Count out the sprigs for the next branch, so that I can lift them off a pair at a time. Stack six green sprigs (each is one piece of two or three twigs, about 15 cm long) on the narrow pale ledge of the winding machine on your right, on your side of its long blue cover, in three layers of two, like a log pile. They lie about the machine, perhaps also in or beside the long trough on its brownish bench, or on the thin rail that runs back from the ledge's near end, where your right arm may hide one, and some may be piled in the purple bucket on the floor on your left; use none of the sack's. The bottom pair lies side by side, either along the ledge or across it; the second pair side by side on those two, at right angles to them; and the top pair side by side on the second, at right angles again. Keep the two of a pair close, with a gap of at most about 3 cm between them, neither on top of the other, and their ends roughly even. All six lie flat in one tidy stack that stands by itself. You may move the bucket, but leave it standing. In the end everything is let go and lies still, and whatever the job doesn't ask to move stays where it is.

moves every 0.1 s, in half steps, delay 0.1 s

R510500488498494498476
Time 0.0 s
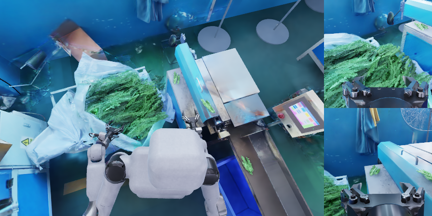C571 R554784347487528595599504512088e578755186 L423783322523560577596501470089e418734175

R519498477495488497476
R547498452491476491483
R565498433486466490495
R587500424484464488500
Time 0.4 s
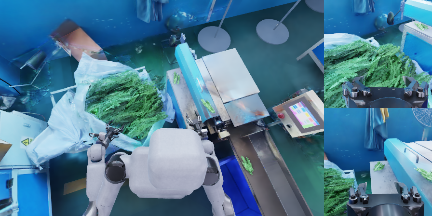C571 R560784340474533591596503526065e588746183 L423783322523560577596501470089e418734175

R593504419482462491500
R604510413482464487500
R610510412481464485500
R613510408481466483500
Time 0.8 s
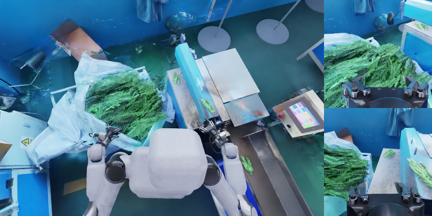C571 R577783323453546575585501553064e605725179 L423783322523560577596501470089e418734175

R619510407483470478500
R619508403482474474500
R618506401484476472500
R616504399485482468500
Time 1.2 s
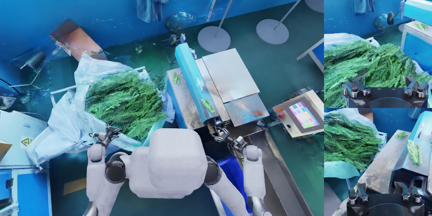C571 R599784303446562556570496572064e611710179 L423783322523560577596501470089e418734175

R614506397485488466500
R607506394483494466500
R607506394483498466500
R603508393481508469500e467442471
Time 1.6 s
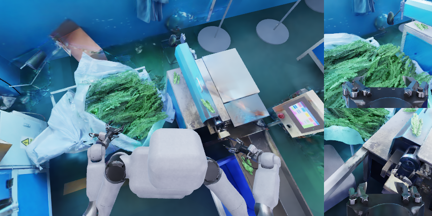C571 R622786281459580544561489578064e608701174 L423783322523560577596501470089e418734175

R603512391479516469500e463444469
R600518387478524473500
R599518392478534477500
R596522390479544481500
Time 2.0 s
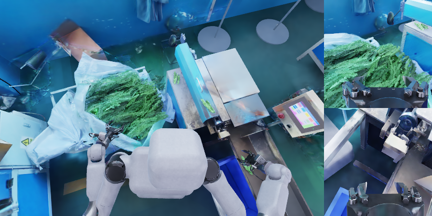C571 R643789259482592534569487571064e600692168 L423783322523560577596501470089e418734175

R594524388479548485500e464504479
R587524394482550489500e471514484
R581520407486552490500
R556514433491538493500
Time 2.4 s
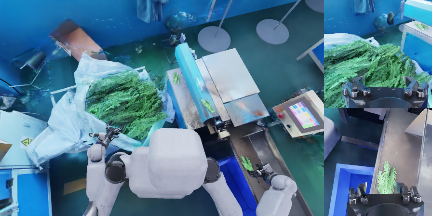C571 R662793237503597523588487545064e594692164 L423783322523560577596501470089e418734175

R534508456495522497500
R515504481500510498500
R505502493
hold
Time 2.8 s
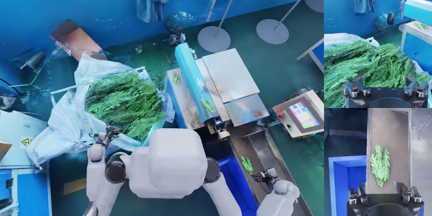C571 R669795229509598519594485532064e593693164 L423783322523560577596501470089e418734175

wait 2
R485510508500496502500
R472518516501492504500
R459562521502496500500
R457600521501504496500
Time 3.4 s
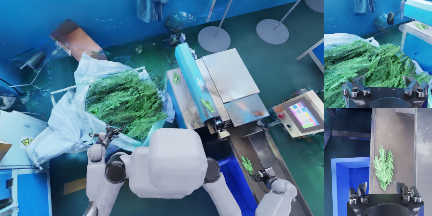C571 R666798231508598520593485534064e593694164 L423783322523560577596501470089e418734175

R488574542
R534528566498498502500
R544524550
R523540521
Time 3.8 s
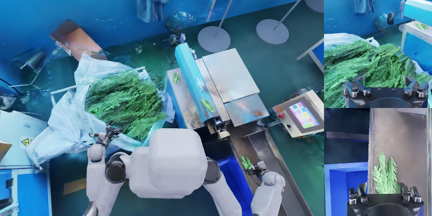C571 R666811240509598520593485533064e598702167 L423783322523560577596501470089e418734175

R508544499
R504536501
R500526498
R500514500
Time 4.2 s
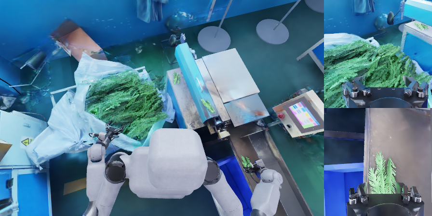C571 R668818241508598519593485533064e602706170 L423783322523560577596501470089e418734175

R500506502500498500460
R500502502500498500460
R504498501502498498460
R517494505501498494461
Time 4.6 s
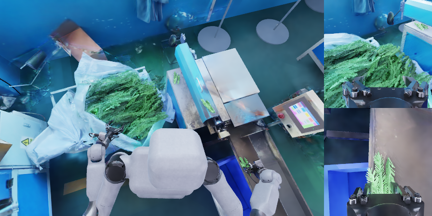C571 R666820240506598519593488534041e602706171 L423783322523560577596501470089e418734175

R515494506501500494461
R515494506501500494461
R515484506
R515474506
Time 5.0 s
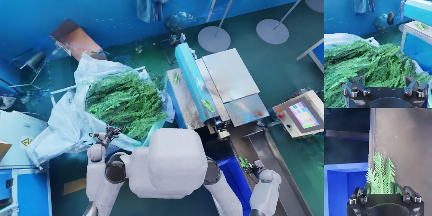C571 R666819241507598519593487534041e601706170 L423783322523560577596501470089e418734175

R510452502
R500440498
R502446500
R500462500
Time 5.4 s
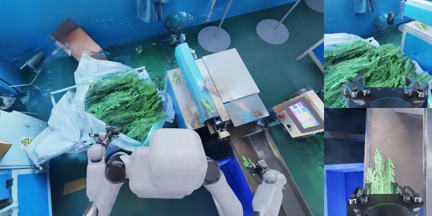C571 R668810241509598520593485534041e600702169 L423783322523560577596501470089e418734175

R500482498
R500492498
hold
hold
